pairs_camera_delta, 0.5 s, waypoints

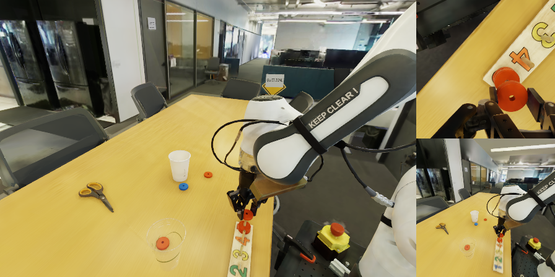R 115 221 598, -4 90 43, -92 13 -37, 37. Camera 532, 4 -90 -44

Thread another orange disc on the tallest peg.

position x=+0 y=+2 z=+1 rotation rx=+0.3 ry=+0.3 rz=-0.4 grip=-37
